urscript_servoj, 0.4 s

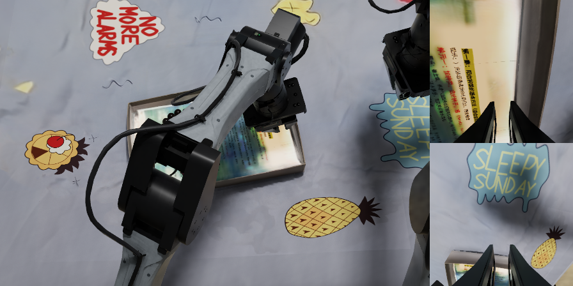R joints -7 120 120 -90 1 69, 397 -251 419, 1 -1 -100, -97 -25 -1, 17. L joints -30 136 116 -63 12 -39, 407 -72 292, 0 -24 -97, 16 -96 24, 16. Camera 0 18 1122, 41 3 -91, -3 -100 -5
servoj([-0.1260, 2.0960, 2.1029, -1.5653, 0.0090, 1.1993]) # right
rq_move(211) # right
servoj([-0.5203, 2.3745, 2.0268, -1.1051, 0.2126, -0.6877]) # left
rq_move(213) # left

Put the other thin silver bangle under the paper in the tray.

rq_move(209) # right
servoj([-0.5142, 2.3556, 2.1089, -1.2038, 0.2095, -0.6785]) # left
rq_move(215) # left
